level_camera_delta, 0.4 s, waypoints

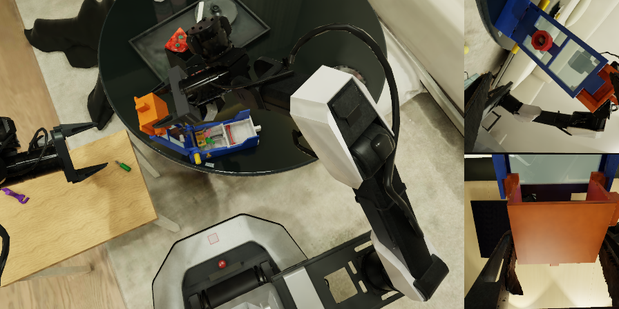R -155 492 273, -91 33 -25, 27 0 -96, 60. L -298 585 230, 81 38 45, 4 -79 61, 100. Camera 742, 0 94 34, 100 0 0

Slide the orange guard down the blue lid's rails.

R504514502500500500487 L500500500500500500501
